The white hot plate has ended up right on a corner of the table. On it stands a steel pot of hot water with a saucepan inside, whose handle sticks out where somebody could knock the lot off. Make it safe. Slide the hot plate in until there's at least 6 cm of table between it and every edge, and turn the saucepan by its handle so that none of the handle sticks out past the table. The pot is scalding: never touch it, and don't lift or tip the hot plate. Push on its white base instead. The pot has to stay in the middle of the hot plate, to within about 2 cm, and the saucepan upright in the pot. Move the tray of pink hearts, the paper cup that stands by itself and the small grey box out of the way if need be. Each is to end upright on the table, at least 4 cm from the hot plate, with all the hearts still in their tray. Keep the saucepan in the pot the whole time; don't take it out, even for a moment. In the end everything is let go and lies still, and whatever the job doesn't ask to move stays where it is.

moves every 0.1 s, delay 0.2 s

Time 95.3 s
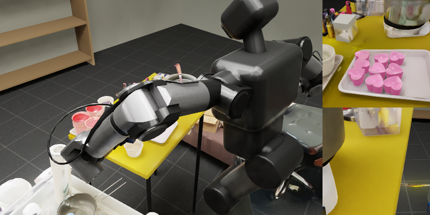C534 R547703583421529554557500582088e664659547 L462667475530524592595500469099e485602405

R487492494
R487492495
R488492495
R490492496
R491493496
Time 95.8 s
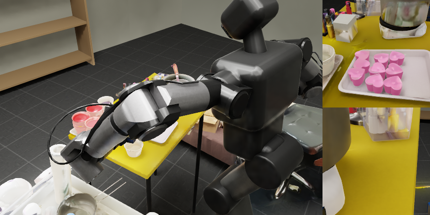C534 R543702581421529554557500582088e661661547 L462667475530524592595500469099e485602405

R490493496
R489493496
R492493497
R495494498
R496495499
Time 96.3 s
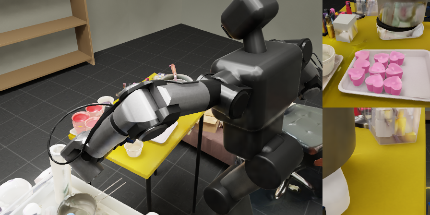C534 R540702580421529554556500583088e659663547 L462667475530524592595500469099e485602405

R496495499
R496495499
R496495499
R496495499
R496495499
R496495499
R495494499
R493494499
R493494498
R493494498
R493494499
R493494499
